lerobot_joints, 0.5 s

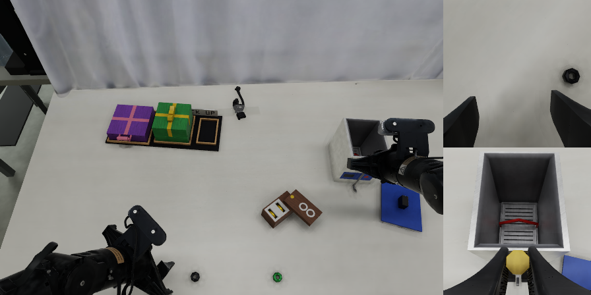R joints 2 93 -49 -17 11 21, 406 -293 135, 65 -3 -76, -4 -100 0, 14. L joints -30 78 -22 -26 13 34, 207 148 73, 35 -30 -88, -65 -76 0, 55. Camera 75 18 655, 56 3 -83, 5 -100 0
{"right_j1.pos": 1.8, "right_j2.pos": 93.2, "right_j3.pos": -49.2, "right_j4.pos": -17.2, "right_j5.pos": 10.9, "right_j6.pos": 20.7, "right_grip.pos": 14, "left_j1.pos": -30.2, "left_j2.pos": 77.9, "left_j3.pos": -22.3, "left_j4.pos": -26.3, "left_j5.pos": 13.2, "left_j6.pos": 34.0, "left_grip.pos": 55}

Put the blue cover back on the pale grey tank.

{"right_j1.pos": 1.1, "right_j2.pos": 86.8, "right_j3.pos": -46.8, "right_j4.pos": -11.1, "right_j5.pos": 16.9, "right_j6.pos": 14.5, "right_grip.pos": 31, "left_j1.pos": -30.2, "left_j2.pos": 77.9, "left_j3.pos": -22.3, "left_j4.pos": -26.3, "left_j5.pos": 13.2, "left_j6.pos": 34.0, "left_grip.pos": 56}
